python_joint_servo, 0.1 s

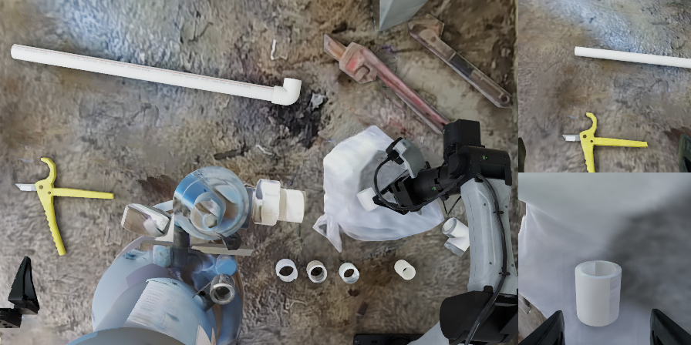R joints -5 131 105 -87 -32 -40, 362 -173 67, -28 57 -78, 36 -69 -63, 55. L joints 65 92 95 -60 50 48, 273 511 306, 84 0 -55, 1 -100 2, 98. Camera 497 129 1060, -10 -4 -99, 2 -100 4
right.servo_j([-0.092, 2.294, 1.830, -1.513, -0.566, -0.691])
right.gripper.move(0.055)
left.servo_j([1.141, 1.608, 1.659, -1.052, 0.866, 0.841])
left.gripper.move(0.098)

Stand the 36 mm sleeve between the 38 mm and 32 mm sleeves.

right.servo_j([-0.064, 2.234, 1.711, -1.429, -0.571, -0.615])
